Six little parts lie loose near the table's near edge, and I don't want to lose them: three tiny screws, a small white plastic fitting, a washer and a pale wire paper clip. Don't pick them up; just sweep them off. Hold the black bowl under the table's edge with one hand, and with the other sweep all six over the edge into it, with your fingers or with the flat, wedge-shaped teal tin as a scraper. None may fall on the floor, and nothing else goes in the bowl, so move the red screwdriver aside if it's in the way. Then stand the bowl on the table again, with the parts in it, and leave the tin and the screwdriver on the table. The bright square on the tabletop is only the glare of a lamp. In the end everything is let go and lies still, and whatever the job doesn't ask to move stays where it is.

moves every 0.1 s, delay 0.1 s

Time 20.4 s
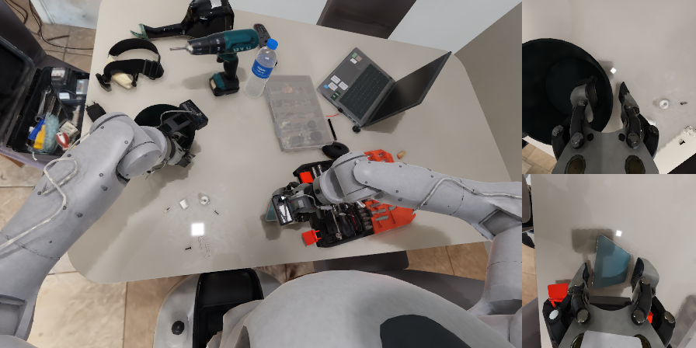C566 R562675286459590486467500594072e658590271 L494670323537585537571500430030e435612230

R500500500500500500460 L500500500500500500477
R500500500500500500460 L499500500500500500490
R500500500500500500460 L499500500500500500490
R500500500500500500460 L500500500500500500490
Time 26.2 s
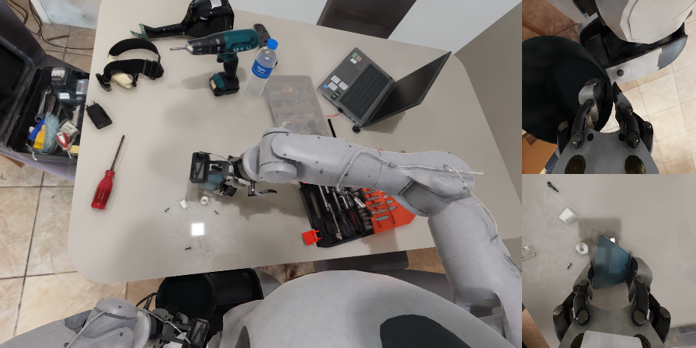C566 R515675304457590502504499600060e616597287 L499700211550585484471499404010e420586203

L509499512
L507499510
L506499508
L506499508
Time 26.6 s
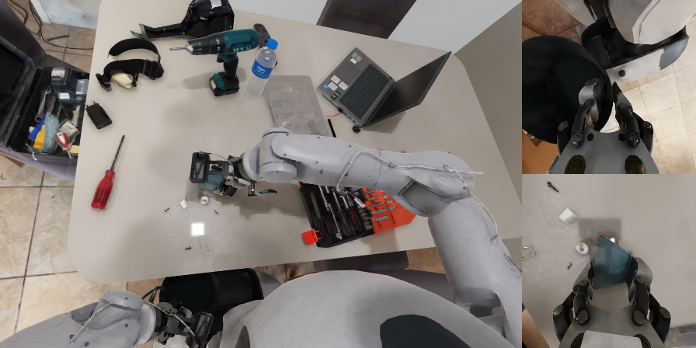C566 R515675304457590502504499600060e616597287 L501700215550585484471499404010e421588203

L506500507
L506500508
L505500507
L503500505
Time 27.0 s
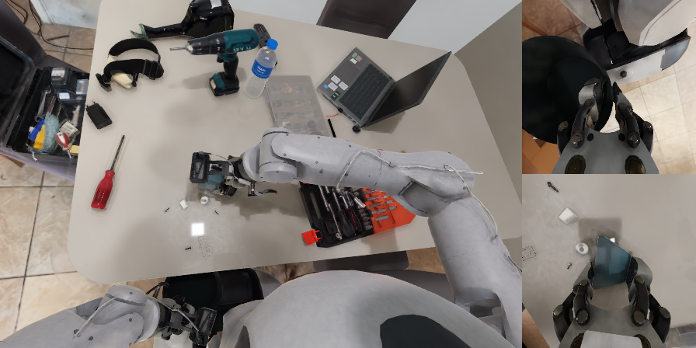C566 R515675304457590502504499600060e616597287 L503700217550585484471499404010e421590203

L501500503
L501500502
L501499502
L501499502
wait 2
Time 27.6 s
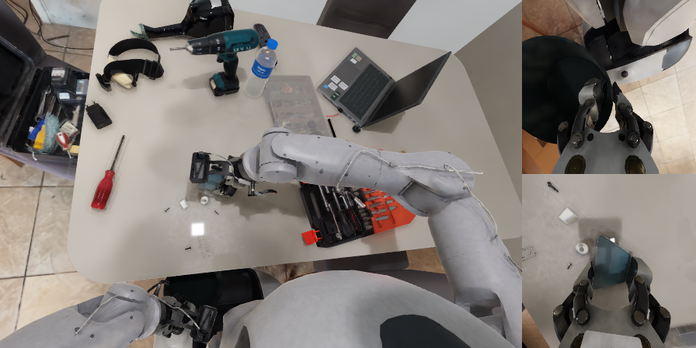C566 R515675304457590502504499600060e616597287 L503700218550585485471500404010e421590203

hold
hold
R497500488500500500514
R493500476
R492501467
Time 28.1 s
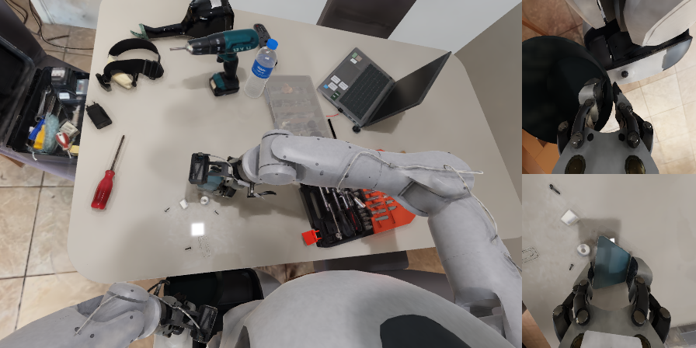C566 R514674302456590503505499600066e616597286 L504699218550585485471500404010e421590203

R493502466499499499492
R493502465499499499490
R492502466499499500494
R493502466
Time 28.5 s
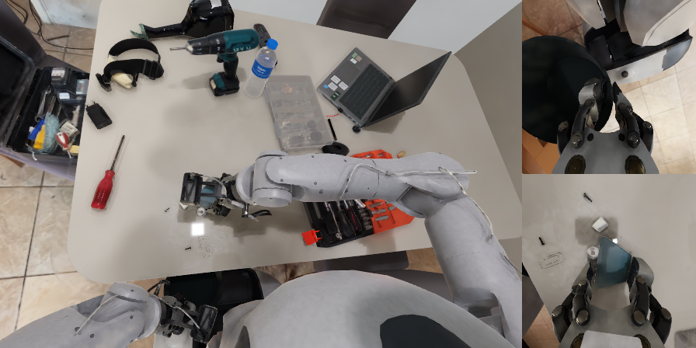C566 R511674290457590503505499600064e615599286 L504699218550585485471500404010e421590203

R494503466
R493502466
R493502466
R493502466
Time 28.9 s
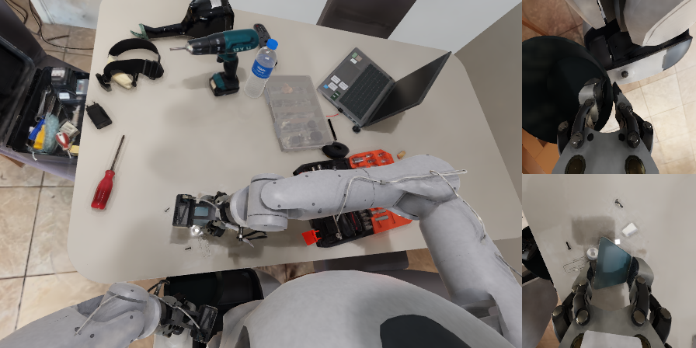C566 R508674278456590503505499600064e612601285 L504699218550585485471500404010e421590203

R493502465
R493502465500496499500
R493502465500493499500
R497502479500496500500
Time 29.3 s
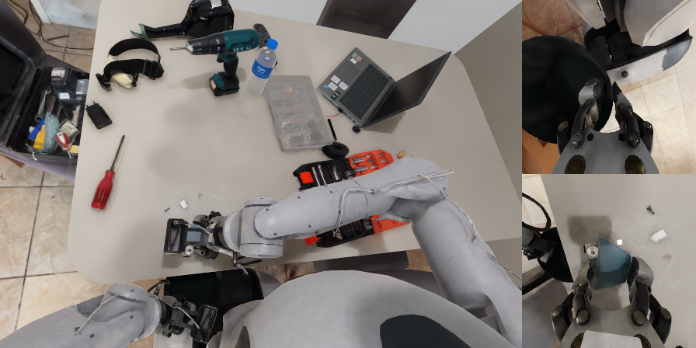C566 R505674265457590501502499600064e607603285 L504699218550585485471500404010e421590203

R498501481499496500500
R497502481499494499500
R497502478500493499500
R499502487500496499500
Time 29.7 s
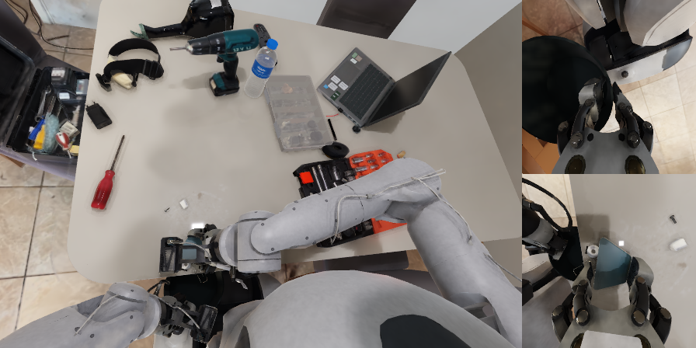C566 R504674257456590498494499600064e604603284 L504699218550585485471500404010e421590203

R500501489500497500500
R499501489500497500500
R499502488500497499500
R499502490499497499500
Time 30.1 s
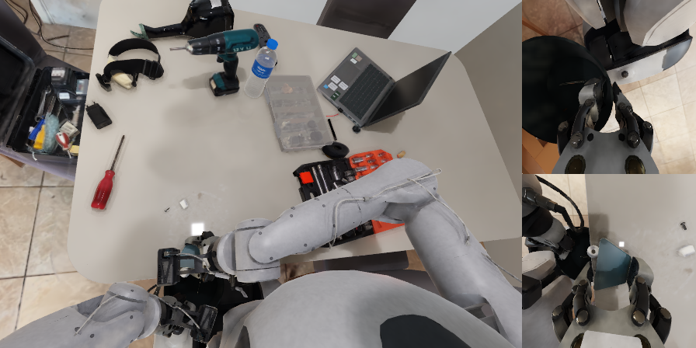C566 R503674253457590496490499599064e602603284 L504699218550585485471500404010e421590203

R500502491499497500500
R500502492500498500500
R500502491500498499500
R500501492
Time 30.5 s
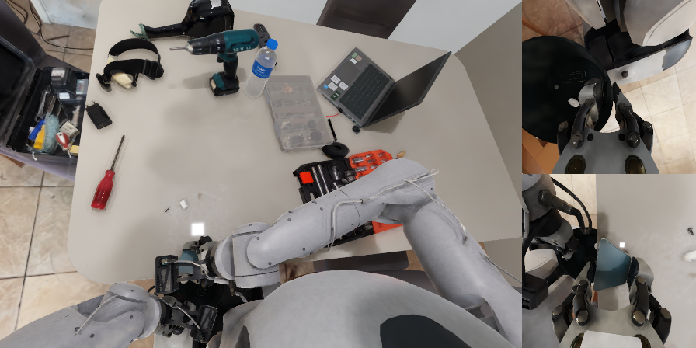C566 R502674250457590495487499599064e601604284 L504699218550585485471500404010e421590203

R501501495
R502502498
R502502498
R502502498
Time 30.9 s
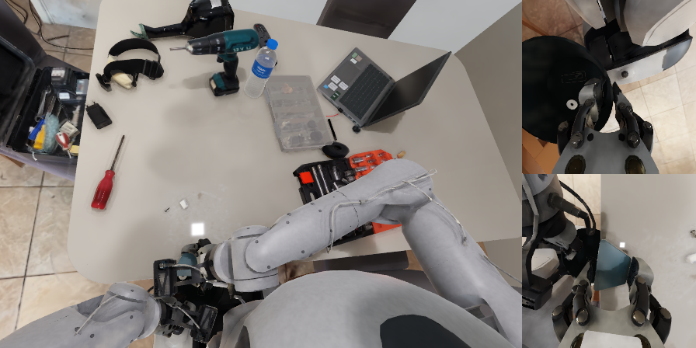C566 R502674249457590494486499599064e600604283 L504699218550585485471500404010e421590203

R502502498
R502501499
R501501499
hold
hold
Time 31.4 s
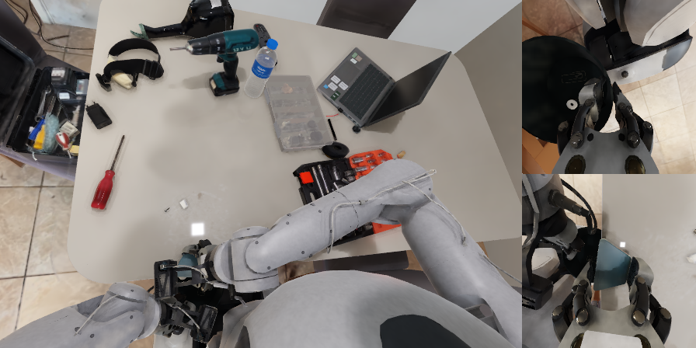C566 R502675248457590494486500599064e600604283 L504699218550585485471500404010e421590203

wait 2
R500500500500499500460
R500500500500499500460
R500500501500500500460
R500500501500500500460
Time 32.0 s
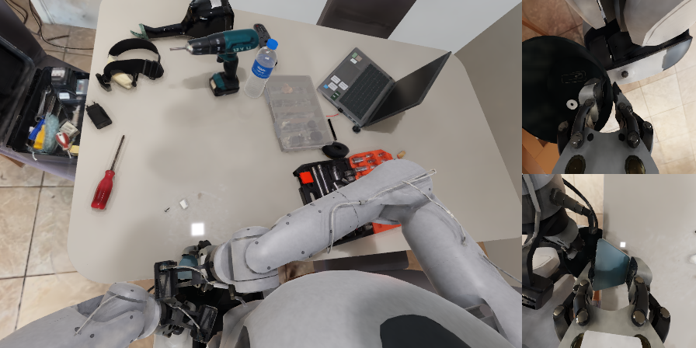C566 R502675248457590494485500599060e600604283 L504699218550585485471500404010e421590203

R500500501500500500460
R498488507
R496476514500498500490
R490480526501497501490
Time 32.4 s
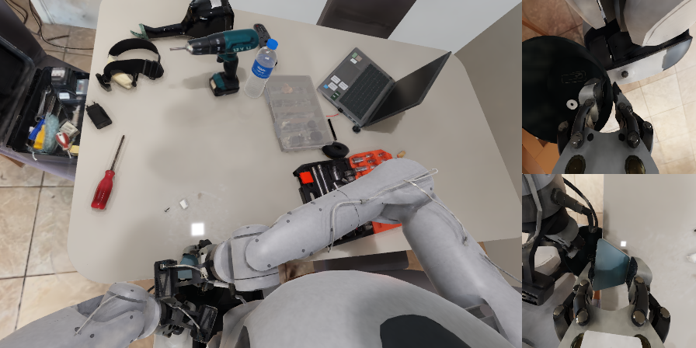C566 R503672249458591493484501599060e600603284 L504699218550585485471500404010e421590203

R488492533501497501490
R489498536501498501490 L496500499
R488497534501497501490 L491500499
R488497533500497501490 L487501499
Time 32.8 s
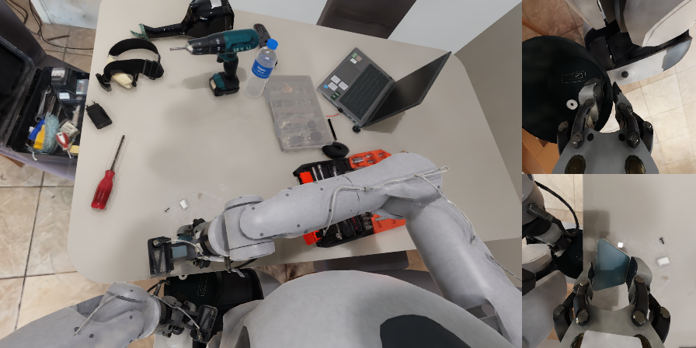C566 R499669261458590491479500598060e600599285 L503699218551585485471500404010e421590203

R488497534500497501490 L486502499
R488498534501497500490 L487501499
R487498534501497500490 L487501498
R487497532500497501490 L491501499
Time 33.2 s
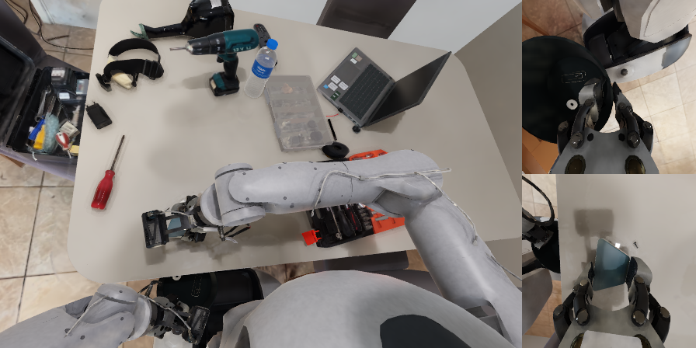C566 R494669274459591489473500596059e597597285 L499699218551585485471500404010e420586203

R488497533500497501490 L495501499
R488497533501497500490 L498501499
R487497533501497500490 L498501499
R487497530500497501490
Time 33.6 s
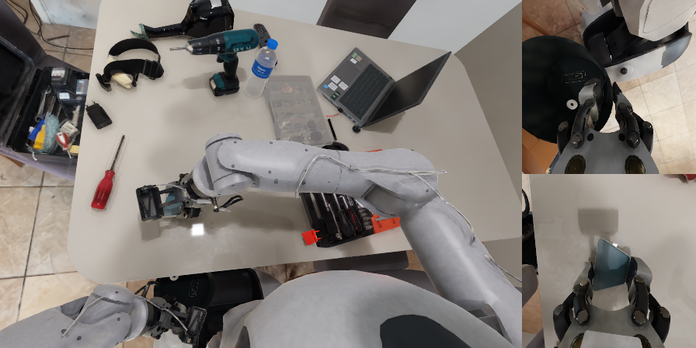C566 R490669287460591487468500595059e591595284 L498699217550585485471500404010e420585204

R488498527500497501490
R491498520
R492501515501499500490
R494504512501498500490
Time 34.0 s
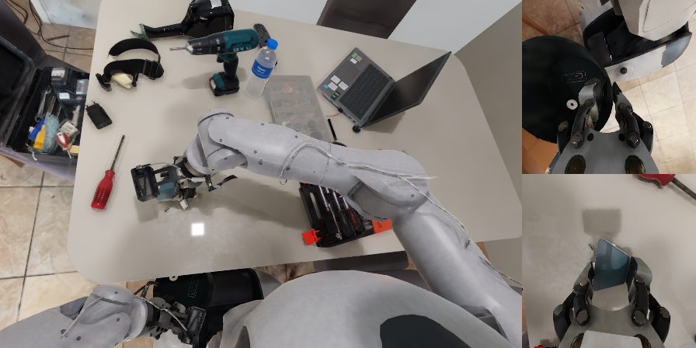C566 R487669296460590485465500594059e585594282 L497699217550585485471500404010e420585204

R495506509
R496505506
R497505502
R498506500
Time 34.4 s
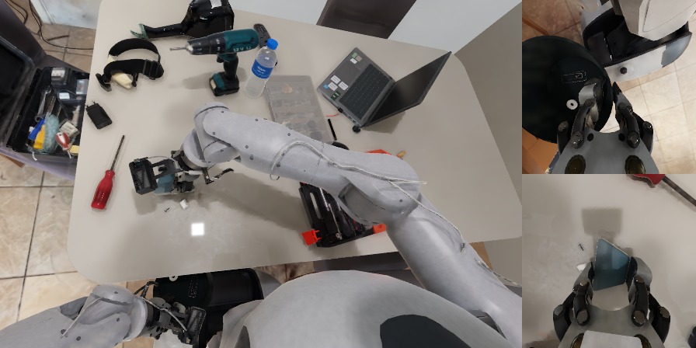C566 R485671300460590485464500593059e580595280 L497700217550585485471500404010e420585204

R499507499
R499506499
R499506499
R499505499
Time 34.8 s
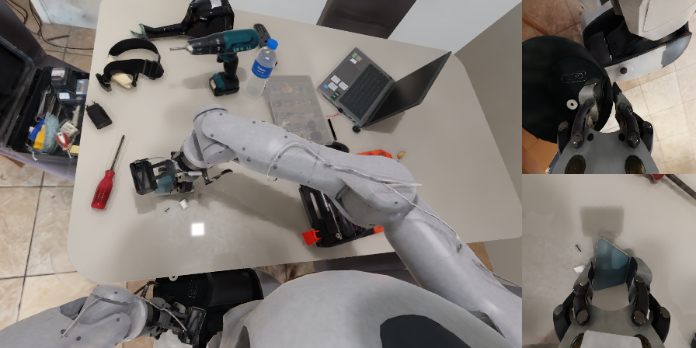C566 R485673301460590485464499593059e579596279 L497700217550585485471500404010e420585204

R499503498
R499501498
hold
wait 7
R502500488500499500514
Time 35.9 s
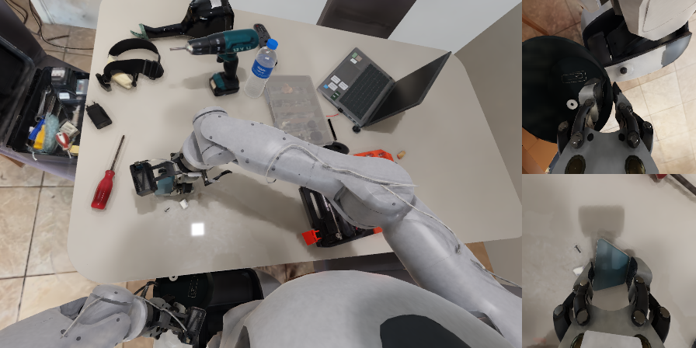C566 R485675300460590485464499593059e580596279 L497700217550585485471500404010e420585204

R504500476500500500505
R506500471
R508500472
R508500472
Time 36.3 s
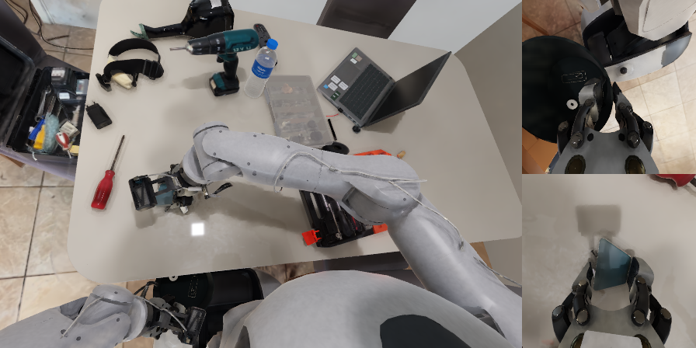C566 R486674291460590486464499593064e584597281 L497700217550585485471500404010e420585204

R507501471
R507501470
R507501470
R508501471
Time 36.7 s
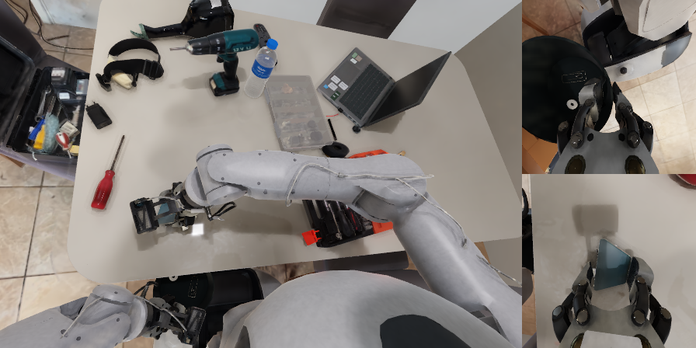C566 R488674279460590485464499593064e589598283 L497700217550585485471500404010e420585204

R508502471e510509500
R507502471e509510499
R506500470
R506500471
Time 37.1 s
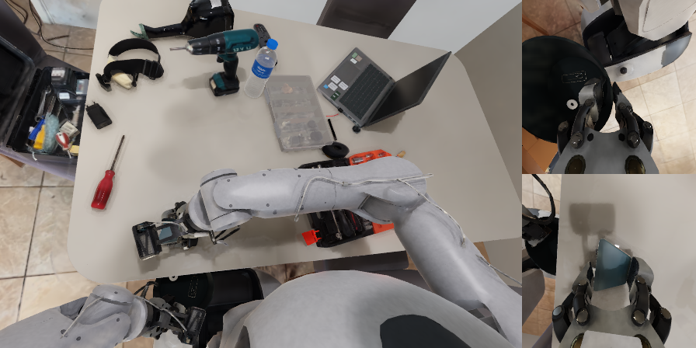C566 R491675267460590485464499593064e592601283 L497700217550585485471500404010e420585204

R507501471
R507501473
R505501477
R505501483
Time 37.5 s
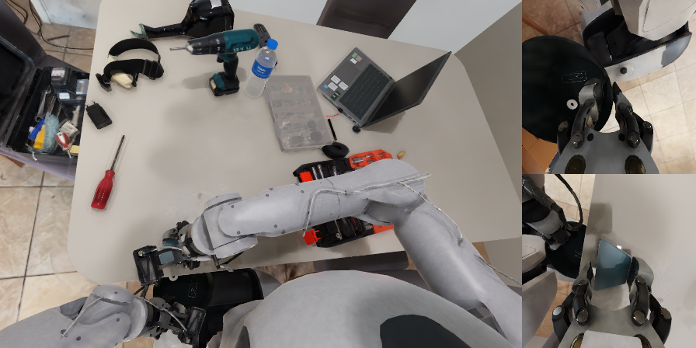C566 R493674256460590485464499593064e593603282 L497700217550585485471500404010e420585204

R504501490499501500500
R503501492
R503502493
R503501492
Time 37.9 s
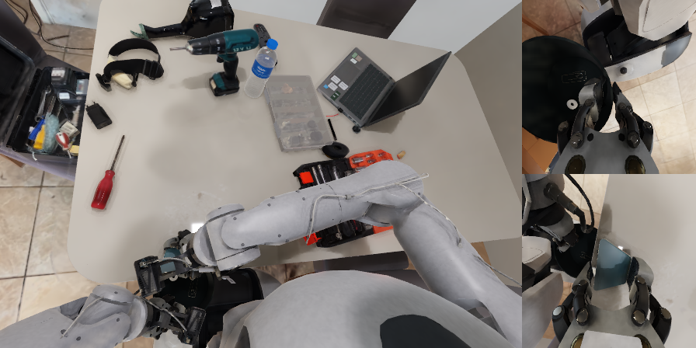C566 R494674252459590485465500593064e594604282 L497700217550585485471500404010e420585204

R503501493
R502501493
R503501493
R502501492
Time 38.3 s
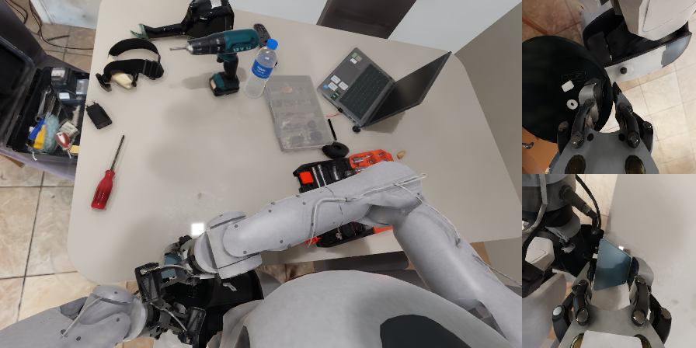C566 R494674249459590485465500594064e594604282 L497700217550585485471500404010e420585204

R502501495
R501501498
hold
hold
